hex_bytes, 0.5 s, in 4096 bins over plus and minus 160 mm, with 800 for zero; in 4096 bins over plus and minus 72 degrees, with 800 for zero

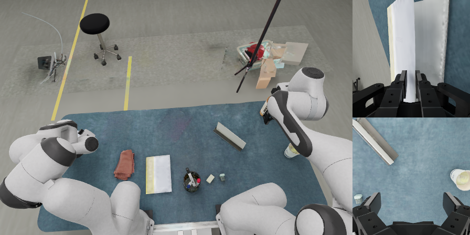R 443 858 492, 0 100 0, 100 0 9, 81. L -631 1129 491, -67 70 26, 65 72 -27, 11. Camera 1192, -2 85 52, 100 2 0

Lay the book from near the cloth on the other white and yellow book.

8008008008008008000BA80A5CA6557F970D712FFF
